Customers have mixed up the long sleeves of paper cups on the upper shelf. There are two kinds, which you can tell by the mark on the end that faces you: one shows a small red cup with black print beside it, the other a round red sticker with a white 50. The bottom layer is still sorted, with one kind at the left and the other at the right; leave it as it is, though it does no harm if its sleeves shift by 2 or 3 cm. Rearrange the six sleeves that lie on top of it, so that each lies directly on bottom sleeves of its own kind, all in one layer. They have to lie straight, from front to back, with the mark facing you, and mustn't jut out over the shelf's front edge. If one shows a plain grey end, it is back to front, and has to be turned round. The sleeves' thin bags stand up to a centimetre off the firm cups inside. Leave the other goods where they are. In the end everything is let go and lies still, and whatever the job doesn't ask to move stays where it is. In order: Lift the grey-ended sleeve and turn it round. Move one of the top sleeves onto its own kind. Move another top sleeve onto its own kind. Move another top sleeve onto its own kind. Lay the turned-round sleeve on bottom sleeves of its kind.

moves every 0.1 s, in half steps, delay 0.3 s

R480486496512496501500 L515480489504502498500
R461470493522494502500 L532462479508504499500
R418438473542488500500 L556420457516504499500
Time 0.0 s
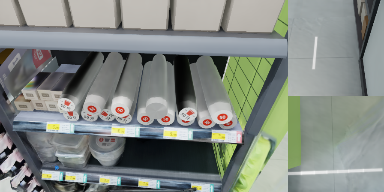C538 R651620352503587549599503489098 L341618379506554584600500493098

R384406452558486499500 L576378436526504504500
R361388436568486498500 L595344424533506511500
R355384435572486498500 L603330423537508517500
R374400449565496496500 L618354432535506513500
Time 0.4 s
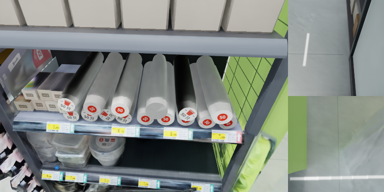C538 R643616348501581559600505492098 L347615373510554583599490494098

R393414460559506495500 L630382441531506511500
R408446476542508502500 L642420460528504506500
R413472482529506509500 L645444477525504510500
R441494491515508515500 L648472485522498502500
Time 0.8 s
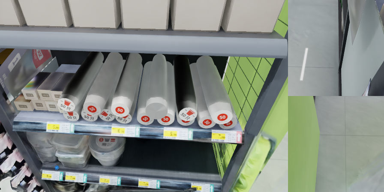C538 R623599337507554584600496494098 L364595360510544589599491494098

R473504490507520515500 L646494487515494491500
R491502493507524511500 L620512484508488481500
R501496494509528509500 L590520482504482478500
R506488497513530507500 L543526488500476478493
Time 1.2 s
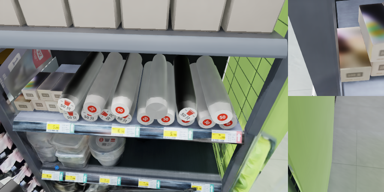C538 R605595335495542591600498507098 L390587358510530595599508487098

R504480502519530508500 L515522491500468482493
R487470507525526512500 L496512496505464488492
R471462511531524515500 L488506495509462493495
R428462520534520519491 L478500494511458493491
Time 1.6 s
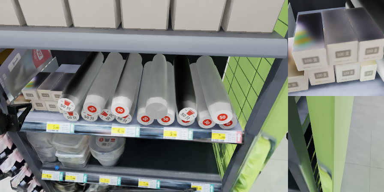C538 R595597335489541591599498513098 L410591355520527594598501479093

R389464526538518519491 L476496496515458493493
R391484527535526513476 L478488498519456490487
R414506523530532503480 L480486498521456488490
R440508519528536500471 L504488496525460484478
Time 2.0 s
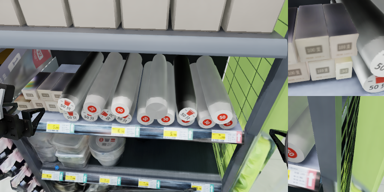C538 R581593335482528594598504518092 L418593354522526594597500478084

R450502518528536500480 L529492494526464482482
R459504514525534494473 L547504492523468488472
R459514512520530484482 L555514495521468494480
R469526509512524475482 L549538496515472511480
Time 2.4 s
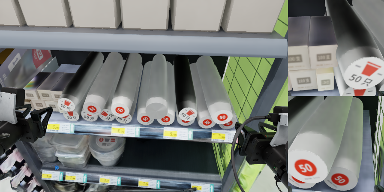C538 R559593341492509599599511507052 L429592353520512597598494480056

R475542506505518462490 L541560496507480531488
R490532501501512466495 L516546495503486530494
R500516498498508474500 L498520498500490520500
R507500495499504486500 L486500499501492508500
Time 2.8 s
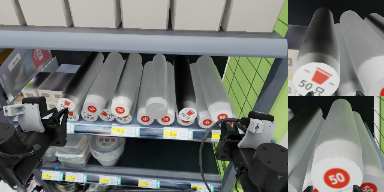C538 R550597343504500600599510496025 L442596352512502599599491488026

R505496494501504494500 L488496499502494502500
R505494494 L490494499
R503498494 L492496497
L494498497
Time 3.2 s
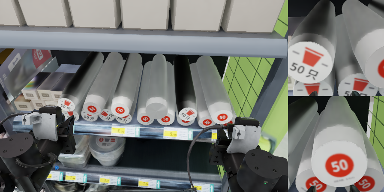C538 R550600344507499600600500493025 L443599352509502600600499491025

L494498499
L496498500
hold
hold
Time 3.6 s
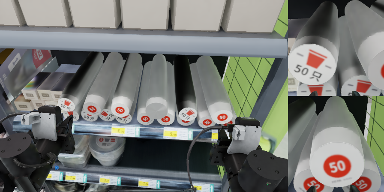C538 R550599343508499600600498492025 L442599352508502600600500492025

hold
hold
R496498520500496502500 L497502514500510500500
R495496538500492500500 L494504526500522500500
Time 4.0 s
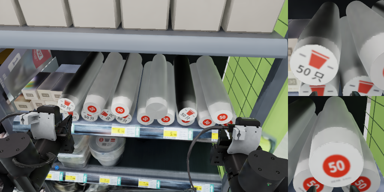C538 R550599343508499600600498492025 L442599352507502600600500493025

R498496548500492502500 L494502546500518500500
R499494552500494502500 L503498558500514498500
R498492546500494502500 L513500559500512500500
R494490542500494504500 L519502556498510500500
R495486540501494506500 L526502546498512500500
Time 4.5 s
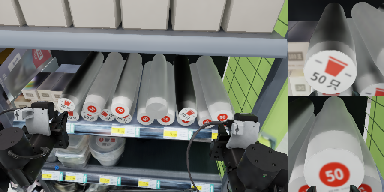C538 R551600349508499600600497492025 L436599358507501600600499493025

R495482540501494508500 L527498540500512498500
R496480540503494510500 L519494536500508496500
R496476540503494510500 L509496535498504498500
R501474538503496510500 L508496525
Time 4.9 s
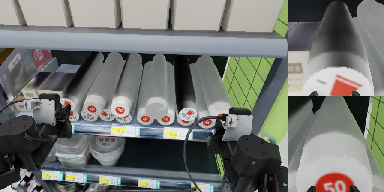C538 R551602354508500600599494492025 L437600367508502600600501492025

R503472534503498510500 L509490515
R502470524503498510500 L483482482503490494500
R501470516503498510500 L458480456503476494500
R509470485503506510500 L481478422503482492510
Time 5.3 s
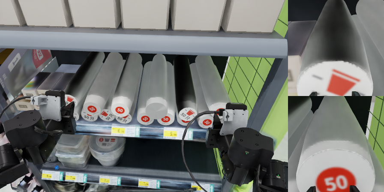C538 R552603359508501600599494492025 L438602370508503600600502492025

R522470460503514510500 L505474398503490488510
R493466425505508514507 L533482419501492490525
R464458403506502519507 L547490448499488494520
R420464429505502516523 L565492470498490496529
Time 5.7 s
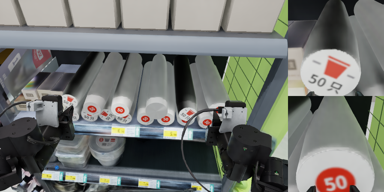C538 R551603359509501600599492491025 L441600359510501599599500490034

R387472466503506510520 L583492471498498496520
R358488490501508506528 L560490497500496496516
R350494493500506500520 L534486521500492496507
R352484495500502502526 L512484523500494498500
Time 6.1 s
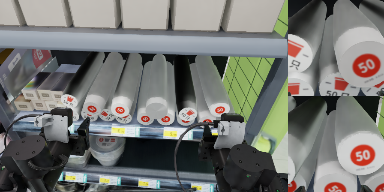C538 R540600346506499600600498494045 L451601351510502599599501490069

R356478497499498506518 L503478516
R404476516501500508512 L501478508501500494500
R451480534501504510500 L501480508
R485478531501504510500 L501480508
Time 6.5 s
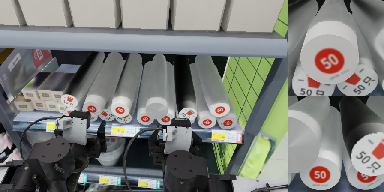C538 R510602345506499600600494494086 L458602352508502600600503492079

R498476524501502510500 L504486504
R500480518501502510500 L504492502
R501482514501500508500 L504498500
R501482514501502508500
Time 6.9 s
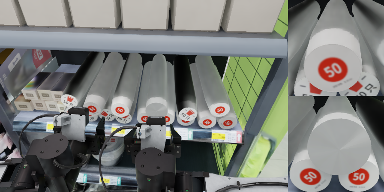C538 R503602347507499600600494493089 L458600353507502600600501493079

R501484514501500508500
R499486512501500506500
R497492508
R496496504
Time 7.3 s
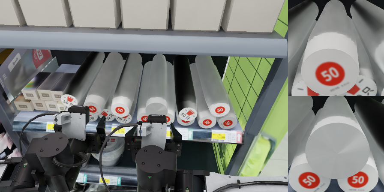C538 R503601348508499600600496492089 L458600353508502600600501492079

R496498502
hold
hold
hold
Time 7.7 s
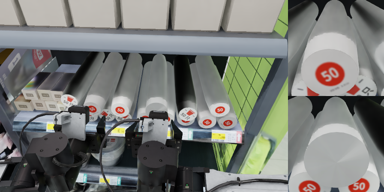C538 R503600349508499600600499492089 L458600353508502600600500492079

hold
R500494520498500496500 L505492516499504506500
R498488542499498490500 L509484533501508512500
R501488552499498494500 L510484541501508508500
